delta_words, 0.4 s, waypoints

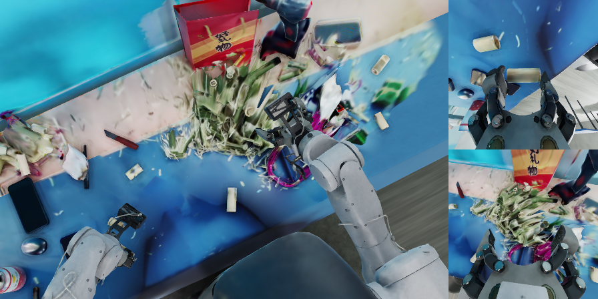R 132 1086 342, -47 59 65, 80 -1 59, 121. L -277 1220 -3, 1 100 0, 84 -1 -55, 66. Camera 1276, 0 97 23, 100 0 0

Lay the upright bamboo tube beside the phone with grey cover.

L left 35 down 2 near 15 cw 17 close 15
